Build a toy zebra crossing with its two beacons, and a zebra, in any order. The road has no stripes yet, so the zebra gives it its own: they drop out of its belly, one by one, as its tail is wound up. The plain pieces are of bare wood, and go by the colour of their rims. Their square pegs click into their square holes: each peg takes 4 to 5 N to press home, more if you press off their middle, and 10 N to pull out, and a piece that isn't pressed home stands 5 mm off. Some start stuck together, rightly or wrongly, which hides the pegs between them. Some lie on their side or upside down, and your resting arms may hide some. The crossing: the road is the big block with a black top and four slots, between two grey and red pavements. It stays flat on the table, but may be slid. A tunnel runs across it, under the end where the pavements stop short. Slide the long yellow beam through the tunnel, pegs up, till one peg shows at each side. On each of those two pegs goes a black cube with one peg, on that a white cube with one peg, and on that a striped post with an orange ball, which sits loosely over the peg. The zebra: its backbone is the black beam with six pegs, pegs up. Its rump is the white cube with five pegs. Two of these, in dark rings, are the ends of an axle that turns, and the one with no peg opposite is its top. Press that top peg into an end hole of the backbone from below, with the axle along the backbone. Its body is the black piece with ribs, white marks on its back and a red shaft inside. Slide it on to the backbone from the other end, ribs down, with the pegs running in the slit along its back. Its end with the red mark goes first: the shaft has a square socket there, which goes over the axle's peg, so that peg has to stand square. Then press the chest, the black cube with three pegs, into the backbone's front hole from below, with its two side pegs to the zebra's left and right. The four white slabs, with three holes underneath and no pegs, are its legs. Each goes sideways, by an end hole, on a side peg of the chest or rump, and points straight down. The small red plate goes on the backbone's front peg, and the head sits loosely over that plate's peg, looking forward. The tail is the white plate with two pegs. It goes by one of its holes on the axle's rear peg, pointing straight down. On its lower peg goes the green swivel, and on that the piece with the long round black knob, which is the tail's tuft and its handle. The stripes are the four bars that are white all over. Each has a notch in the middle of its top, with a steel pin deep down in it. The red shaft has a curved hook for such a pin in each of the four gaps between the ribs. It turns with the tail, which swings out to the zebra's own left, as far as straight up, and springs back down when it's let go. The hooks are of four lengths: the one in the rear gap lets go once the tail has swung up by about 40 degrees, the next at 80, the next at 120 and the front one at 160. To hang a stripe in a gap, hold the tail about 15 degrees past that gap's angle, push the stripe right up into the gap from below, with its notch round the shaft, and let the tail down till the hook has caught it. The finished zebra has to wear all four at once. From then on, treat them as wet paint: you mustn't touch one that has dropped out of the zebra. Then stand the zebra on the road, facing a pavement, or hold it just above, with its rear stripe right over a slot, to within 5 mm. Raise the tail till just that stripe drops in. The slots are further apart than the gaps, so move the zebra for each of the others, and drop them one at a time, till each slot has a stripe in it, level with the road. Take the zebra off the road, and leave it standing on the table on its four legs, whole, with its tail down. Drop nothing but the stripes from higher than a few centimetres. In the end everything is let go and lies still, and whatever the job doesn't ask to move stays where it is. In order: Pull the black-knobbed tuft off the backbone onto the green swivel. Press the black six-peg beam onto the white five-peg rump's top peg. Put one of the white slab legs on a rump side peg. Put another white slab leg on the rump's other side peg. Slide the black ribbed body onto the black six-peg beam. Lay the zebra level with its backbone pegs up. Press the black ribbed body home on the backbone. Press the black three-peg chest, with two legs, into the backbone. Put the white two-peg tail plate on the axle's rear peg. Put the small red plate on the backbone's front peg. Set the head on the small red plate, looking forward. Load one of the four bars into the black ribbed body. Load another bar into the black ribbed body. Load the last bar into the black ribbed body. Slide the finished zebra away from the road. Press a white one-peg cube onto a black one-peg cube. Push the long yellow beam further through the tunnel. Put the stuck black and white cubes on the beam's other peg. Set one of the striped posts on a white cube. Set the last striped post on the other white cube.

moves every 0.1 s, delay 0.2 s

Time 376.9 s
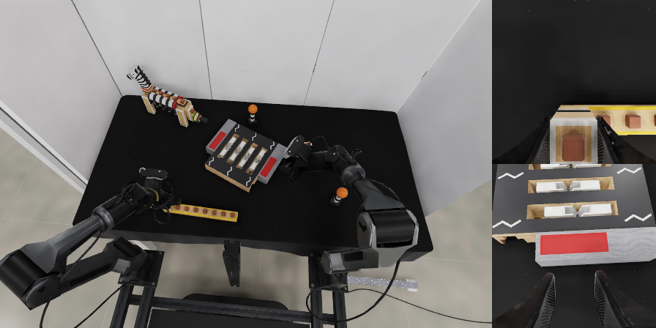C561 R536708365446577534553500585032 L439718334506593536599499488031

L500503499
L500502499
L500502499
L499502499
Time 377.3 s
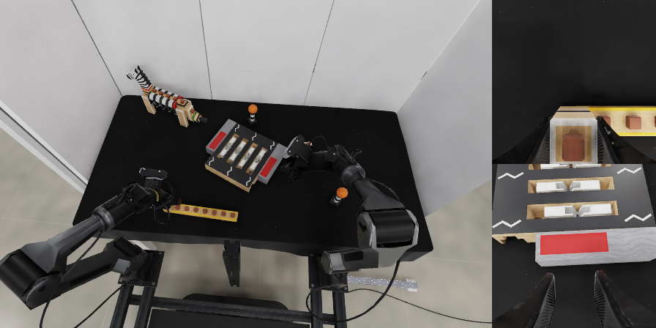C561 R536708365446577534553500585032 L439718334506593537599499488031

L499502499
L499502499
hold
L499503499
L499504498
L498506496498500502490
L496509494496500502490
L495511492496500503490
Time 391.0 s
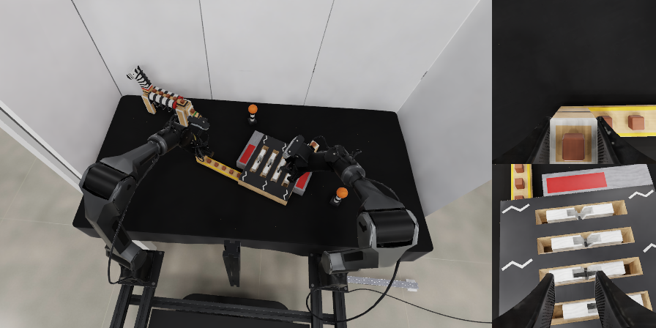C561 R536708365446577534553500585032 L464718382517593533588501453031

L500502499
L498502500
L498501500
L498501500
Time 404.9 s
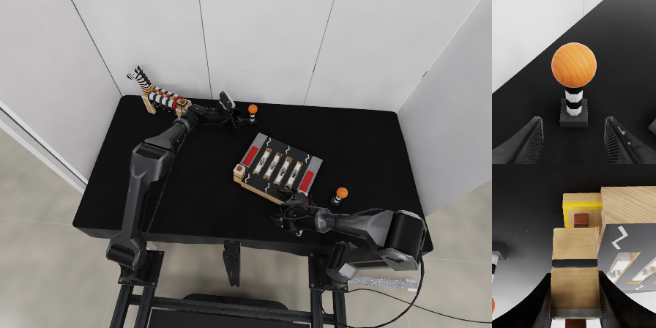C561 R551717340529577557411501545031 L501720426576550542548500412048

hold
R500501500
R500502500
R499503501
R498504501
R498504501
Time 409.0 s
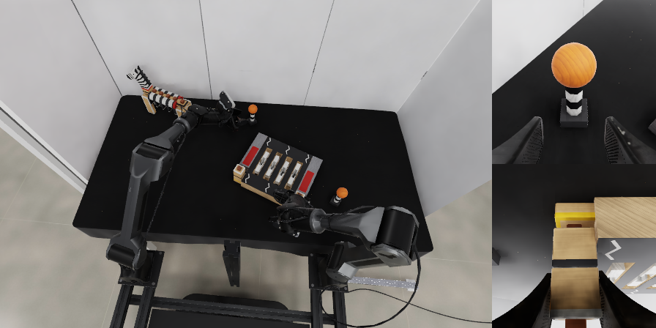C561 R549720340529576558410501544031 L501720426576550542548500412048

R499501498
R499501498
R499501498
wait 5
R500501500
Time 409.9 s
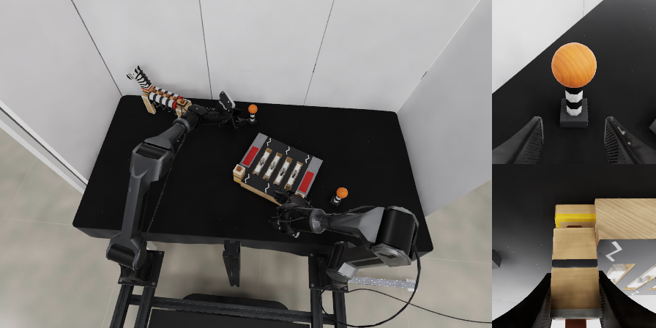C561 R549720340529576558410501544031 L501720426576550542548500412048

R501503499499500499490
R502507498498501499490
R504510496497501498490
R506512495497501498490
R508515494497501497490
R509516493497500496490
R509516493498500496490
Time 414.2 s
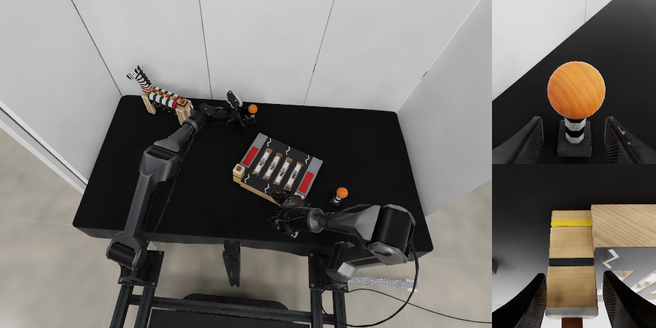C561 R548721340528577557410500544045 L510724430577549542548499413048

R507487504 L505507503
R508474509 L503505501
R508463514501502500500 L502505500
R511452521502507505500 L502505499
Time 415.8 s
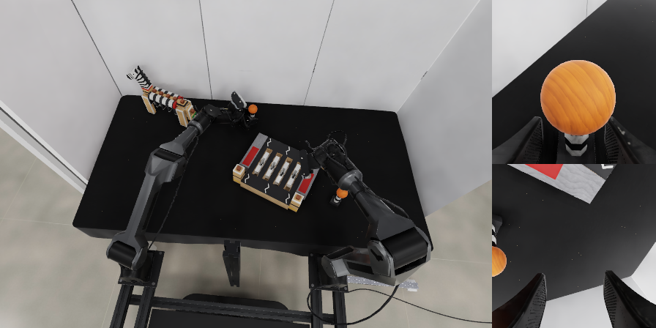C561 R576695360536586536500461592046 L512726432576550542549500413048

R525513495503547522505
R523514494503547521500
R521515494503547521500
R518515493503548520500
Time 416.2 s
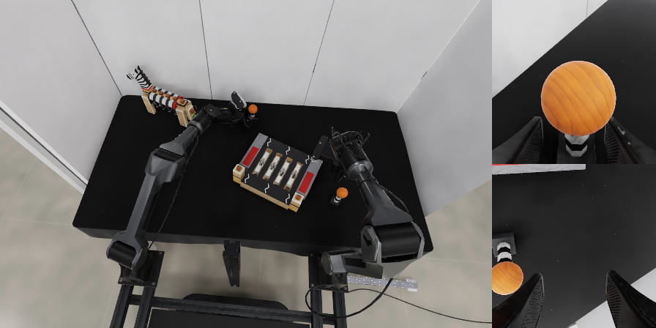C561 R586700359531593521553464577050 L512726432576550542549500413048

R517515493503548520500
R515516492502548520505
R513515492502548520505
R511515492501548519505
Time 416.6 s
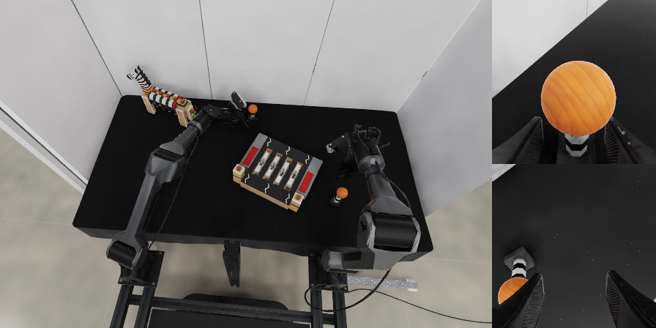C561 R593706356520597509590478537052 L512726432576550542549500413048

R509514493501548519500
R508514493500548519500
R507514493500548520500
R505514492499548520500
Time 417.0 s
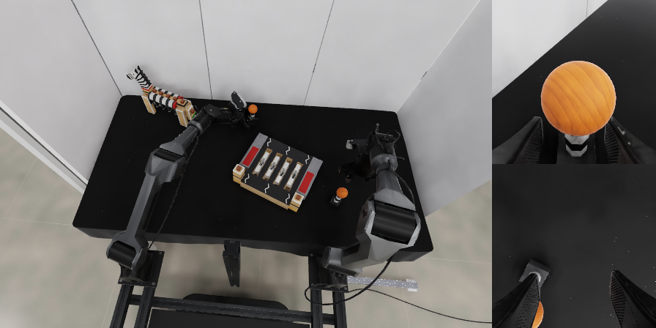C561 R598711353505600503599495486056 L512726432576550542549500413048

R503513492498548520500
R501513492497547520500
R500513492496547521500
R499512492495547522500
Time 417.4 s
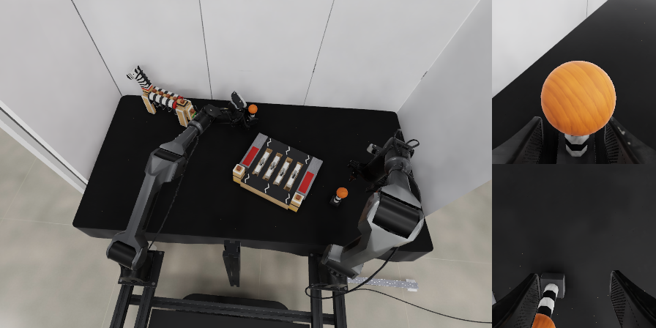C561 R601716351488599504578512438056 L512726432576550542549500413048

R498510493495547522500
R496509494495546522500
R495508494495546523500
R493507494494545524500
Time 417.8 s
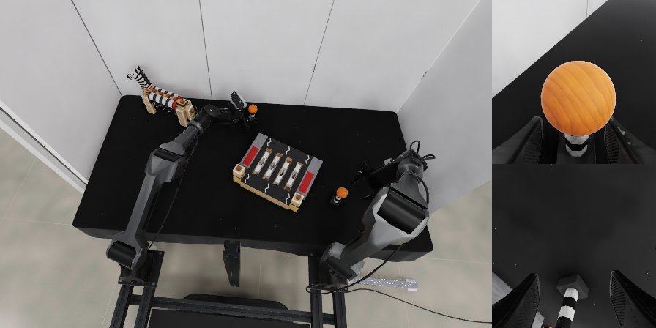C561 R602720348470595509533520408056 L512726432576550542549500413048

R492505494494545525500
R485504490493543526500
R478504487493541527500
R473502486494532524500
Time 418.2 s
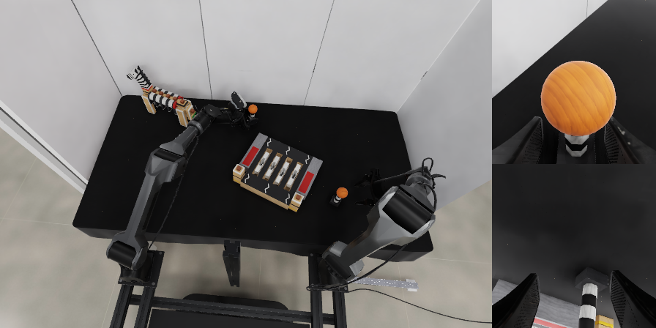C561 R600724345456587521481514403056 L512726432576550542549500413048

R472500486496525519500
R480497492499515512500
R488495497500508507500
R495495502501504503500
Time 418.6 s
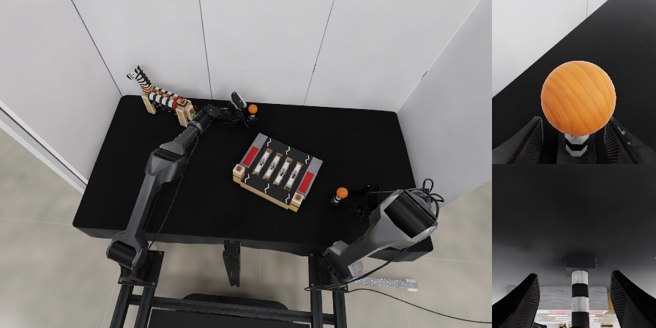C561 R592726339445578530452500412056 L512726432576550542549500413048

R497494502502503502500
R497495502502502502500 L500500499501500500460
R497495503502502502500 L500500500501500500460
R498495503502502502500 L500501500501500500467
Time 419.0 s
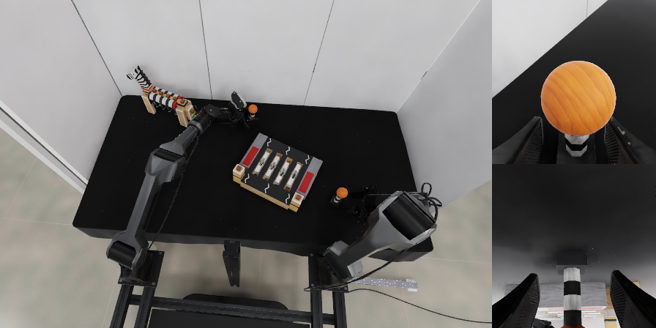C561 R591726339445578530450499413056 L512726432576550542549500413033

R498495503502502502500 L500499500500500499485
R498496502 L500499499500499499485
R498497501 L500499500500499499485
R499498500
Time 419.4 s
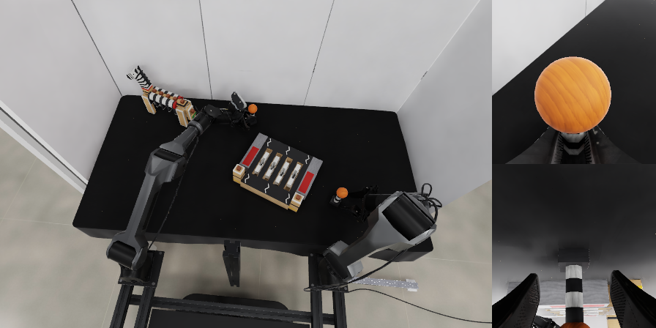C561 R591725339445577532449500414056 L512727431576549542548500412016

hold
hold
hold
hold
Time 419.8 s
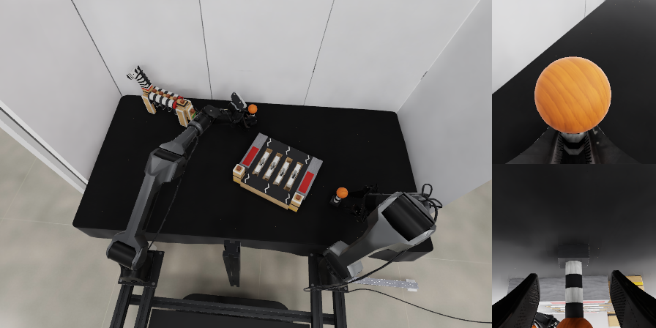C561 R591724339444576533449500414056 L512727431576549542549499413016

L500494500
L500490500
L502475496499499500490
L504461491499498499490
L513452474497493496490
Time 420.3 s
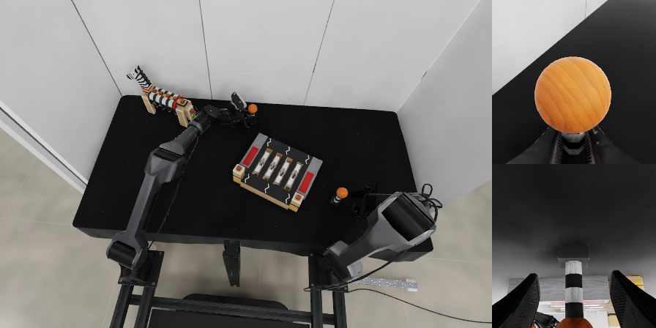C561 R591724339444576533449500414056 L512725431576549542549499413016

L521449459495489494490
L524457442494483494490
L524464430493480493490
L512475430494480496490
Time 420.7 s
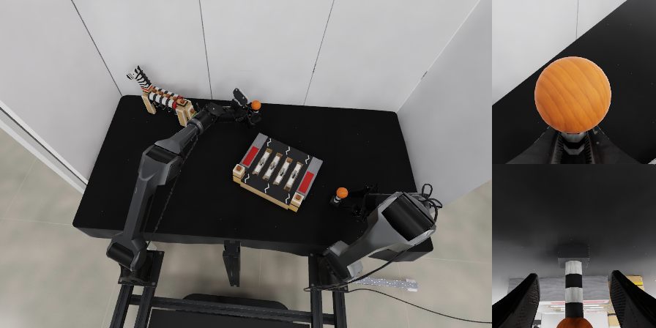C561 R591724339444576533449500414056 L517710419573549548557494418016

L501483435496481498490
L480487428499479501490
L464489418501476503490
L454490421503478504490
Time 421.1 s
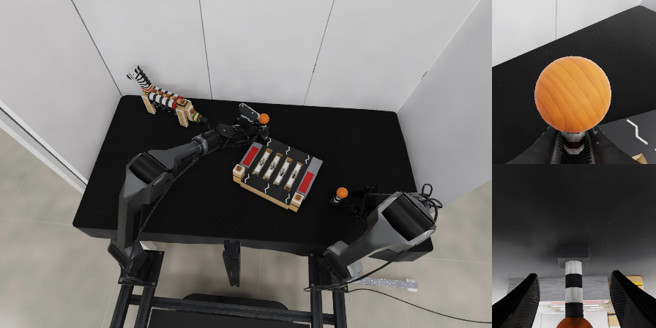C561 R591724339444576533449500414056 L520704394562552559573489433016

L450490431506482505490
L456495452506487505490
L464501467505490504490
L479504483503494503490
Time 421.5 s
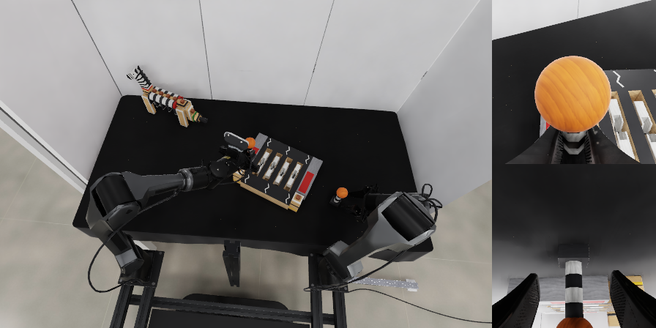C561 R591724339444576533449500414056 L504701369545552573586497449016

L491505493502497501490
L498502500
hold
L501498502
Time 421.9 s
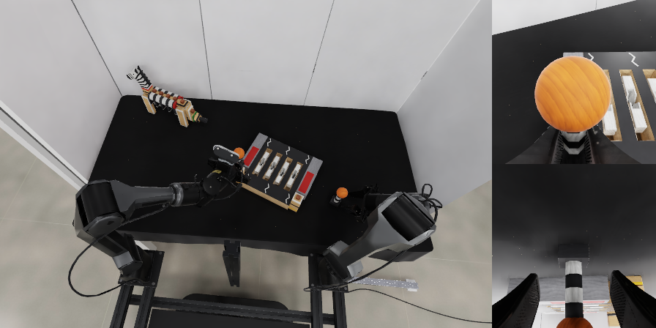C561 R591724339444576533449500414056 L499703364539552576589500454016

L501498502
L501499502
L501499501
hold
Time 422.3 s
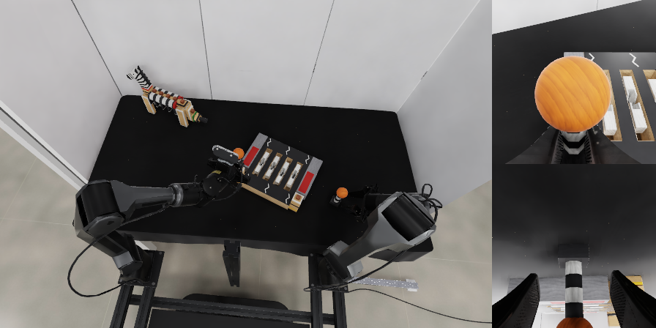C561 R591724339444576533449500414056 L499703364540551576589500454016

hold
hold
hold
L500502500
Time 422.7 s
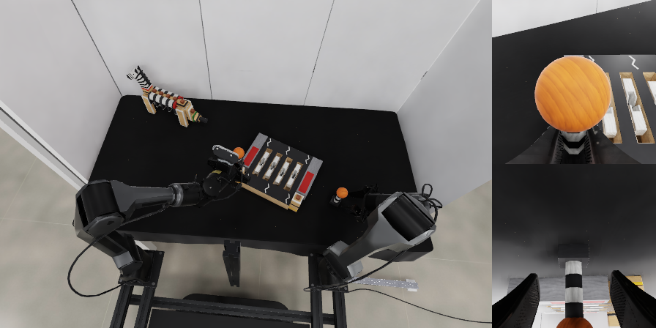C561 R591724339444576533449500414056 L499702365540551576589500454016

L500502500
L500504500
L499505500
L500506500
L500505500
L500505500
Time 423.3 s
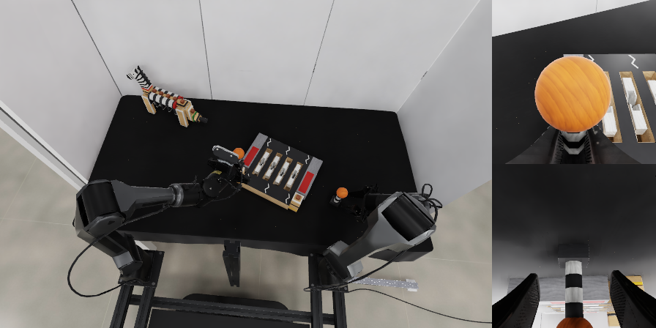C561 R591724339444576533449500414056 L499703364540551576589500453016

L500505500
L500505500
L500505500
L500504500
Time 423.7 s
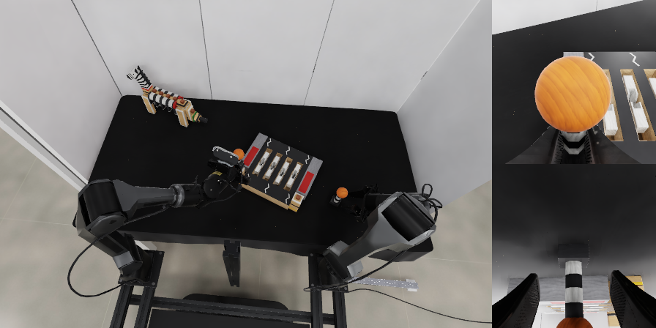C561 R591724339444576533449500414056 L499704364540551576589500454016

L500503500
L500502500
L500502500
L499502500
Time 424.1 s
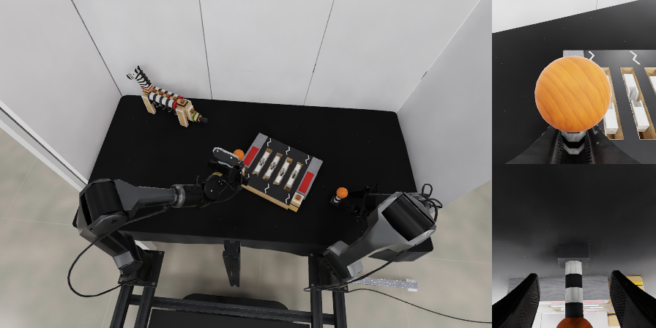C561 R591724339444576533449500414056 L499705364540551576589500454016

hold
hold
hold
L499502500
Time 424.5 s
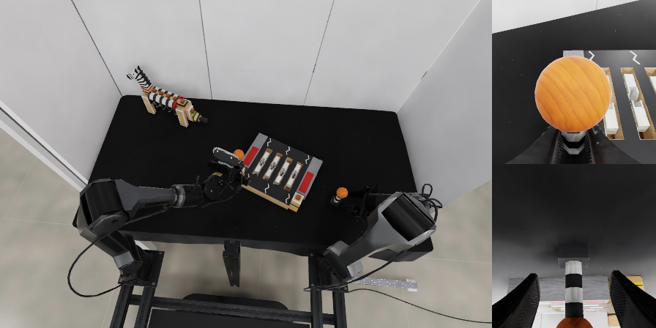C561 R591724339444576533449500414056 L499705364540551576589501454016

L499503500
L499505500
L499507500499500501490
L499510499
L499510499
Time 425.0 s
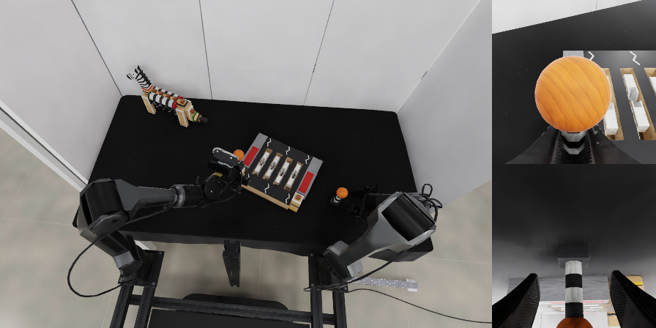C561 R591724339444576533449500414056 L499706364540551576588501453016

L499508500498499500490
L498507500497500499490
L498507499496500500490
L499508499494500500490
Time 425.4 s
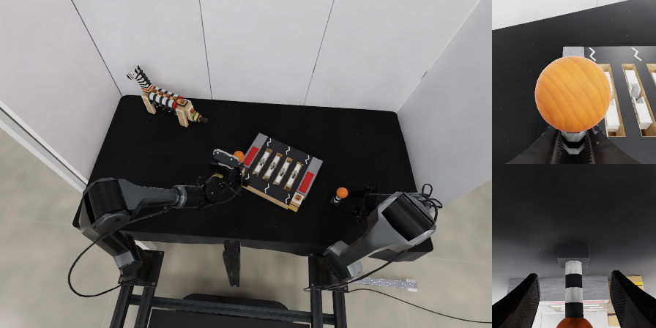C561 R591724339444576533449500414056 L499707364540551576589500454016

L500507498495500502490
L500507498495500504490
L500507498497500505490
L500507498500500505490
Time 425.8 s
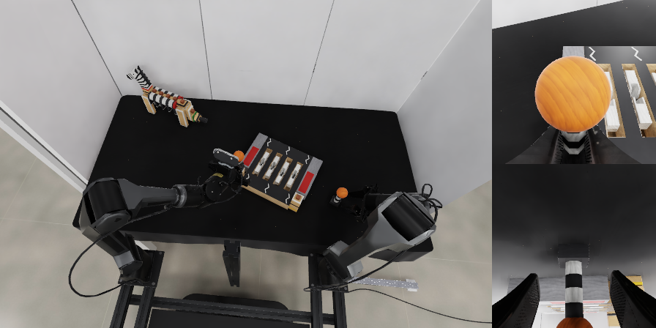C561 R591724339444576533449500414056 L499707365539552576589501454016

L499507498502500503490
L499507498504500501490
L498507498503500499490
L498507498502500497490
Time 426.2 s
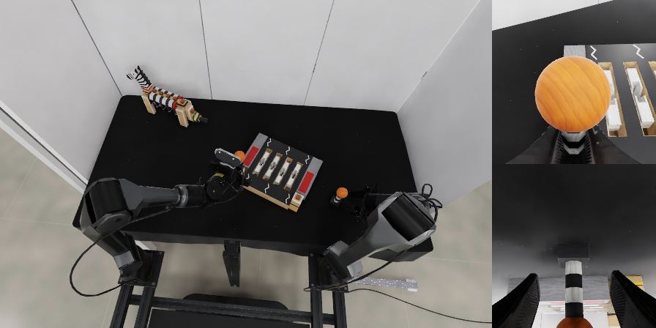C561 R591724339444576533449500414056 L499707364538551577589504454016

L497507499498500497490
L498507499496500498490
L499507499495501500490
L500506499495501502490
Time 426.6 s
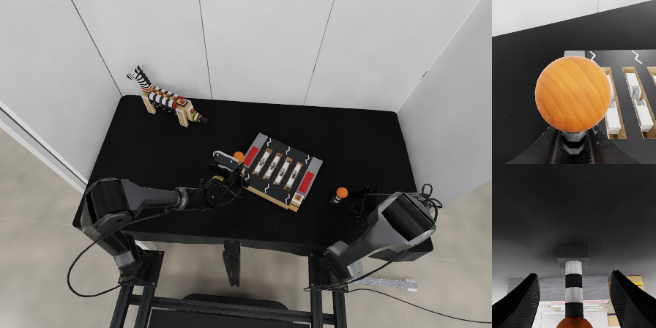C561 R591724339444576533449500414056 L499707364539547579589502454016

L500504499495501502490
L501502499496501501490
L500501499497500500490
L500500500
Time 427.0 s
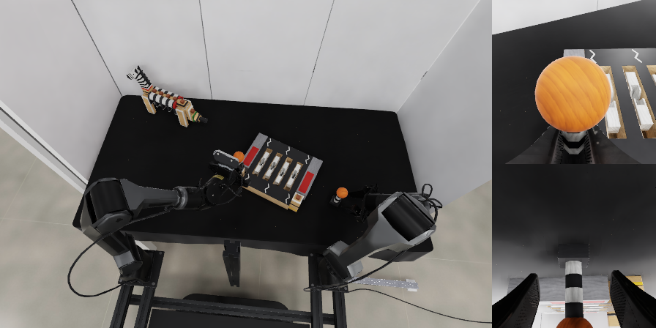C561 R591724339444576533449500414056 L499707364539549578589502454016

hold
hold
hold
hold
